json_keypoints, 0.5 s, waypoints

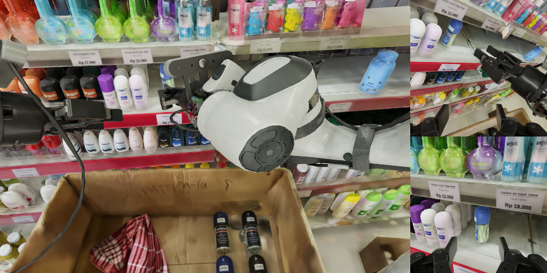R 390 -5 478, 89 36 -27, 37 -93 0, 62. L 234 119 503, 56 -66 -50, -36 -74 57, 68. Camera -120 -45 792, 72 -3 -69, -4 -100 0
{"right": {"points": [282.6, -48.5, 511.2, 374.5, 32.6, 478.6, 405.0, -43.5, 478.3]}, "left": {"points": [167.5, 198.3, 563.5, 218.5, 86.6, 528.3, 250.4, 151.3, 478.5]}}

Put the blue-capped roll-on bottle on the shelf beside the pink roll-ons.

{"right": {"points": [278.8, -53.5, 514.4, 371.2, 27.6, 483.1, 401.6, -49.0, 482.7]}, "left": {"points": [167.6, 198.4, 563.3, 218.6, 86.9, 527.8, 250.4, 151.3, 478.3]}}
